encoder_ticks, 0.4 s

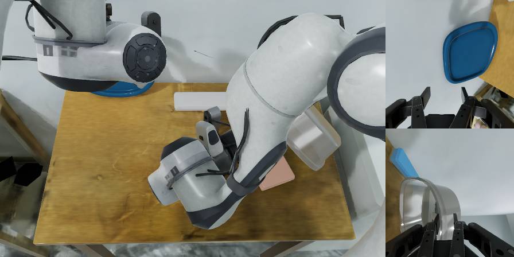R joints 0 36 47 -141 -84 60 79, 408 -254 178, 51 -86 5, 0 6 100, 29. L joints -5 -10 -18 -141 76 142 -5, 557 179 295, 70 38 -61, -65 -2 -76, 64. Camera 4 6 852, 49 -6 -87, -3 -100 5
2054,2455,2584,441,1092,2736,2949,29,1986,1933,1847,441,2909,3662,1993,64

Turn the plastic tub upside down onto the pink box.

2108,2546,2579,497,1133,2769,3027,50,1986,1933,1847,441,2909,3662,1993,64
